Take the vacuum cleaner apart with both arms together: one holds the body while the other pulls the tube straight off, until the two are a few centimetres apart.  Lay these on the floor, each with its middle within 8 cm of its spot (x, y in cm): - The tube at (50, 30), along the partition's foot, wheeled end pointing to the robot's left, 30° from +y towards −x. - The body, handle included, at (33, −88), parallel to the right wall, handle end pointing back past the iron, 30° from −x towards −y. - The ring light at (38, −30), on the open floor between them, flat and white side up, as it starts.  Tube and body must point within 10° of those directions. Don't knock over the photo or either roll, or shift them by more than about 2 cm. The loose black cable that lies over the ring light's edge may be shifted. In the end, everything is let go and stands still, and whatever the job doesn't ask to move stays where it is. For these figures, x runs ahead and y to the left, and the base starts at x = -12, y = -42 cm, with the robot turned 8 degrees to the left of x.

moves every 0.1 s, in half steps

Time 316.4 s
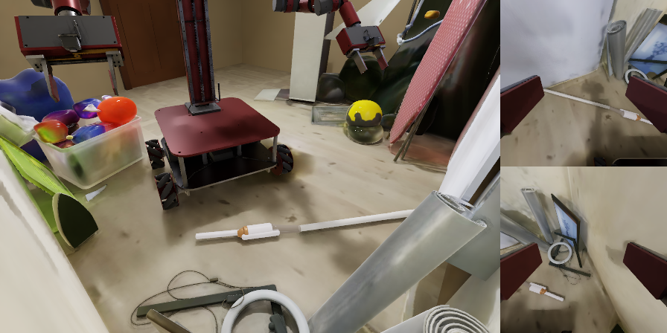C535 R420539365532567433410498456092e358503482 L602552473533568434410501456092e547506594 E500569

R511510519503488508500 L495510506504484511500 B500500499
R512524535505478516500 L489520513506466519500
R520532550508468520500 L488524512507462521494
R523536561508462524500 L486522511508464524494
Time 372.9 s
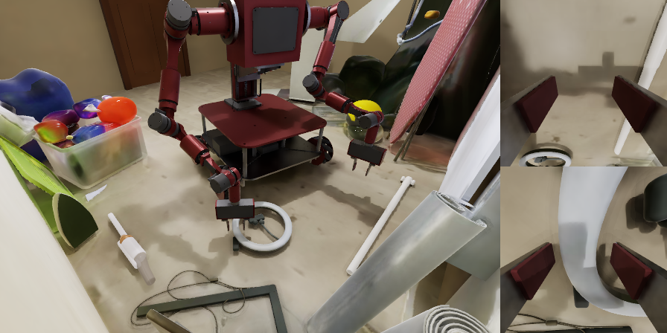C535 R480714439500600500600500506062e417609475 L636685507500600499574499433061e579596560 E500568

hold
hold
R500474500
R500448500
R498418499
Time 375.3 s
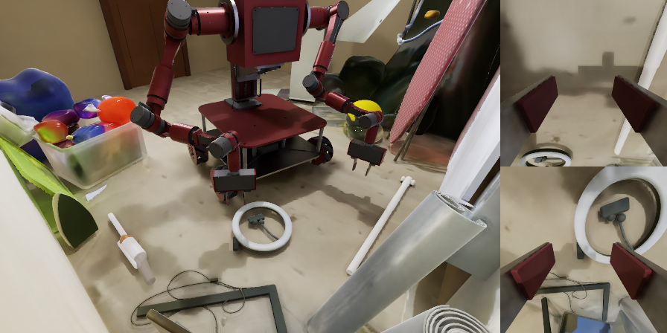C535 R481676438501600500600499507062e408603467 L636685507500600499574499433061e579596560 E500568

done
